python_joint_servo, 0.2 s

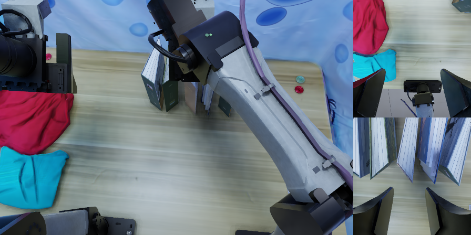R joints 38 108 114 -67 20 30, 361 4 241, 57 2 -82, 6 -100 1, 49. L joints 12 86 109 -88 5 11, 271 282 308, 43 1 -90, 1 -100 -1, 87. Camera 54 -5 730, 37 7 -93, 9 -100 -4
right.servo_j([0.666, 1.885, 1.989, -1.164, 0.344, 0.520])
right.gripper.move(0.049)
left.servo_j([0.211, 1.501, 1.910, -1.538, 0.081, 0.186])
left.gripper.move(0.087)

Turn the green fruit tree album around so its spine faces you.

right.servo_j([0.728, 2.010, 2.124, -1.146, 0.419, 0.583])
right.gripper.move(0.048)
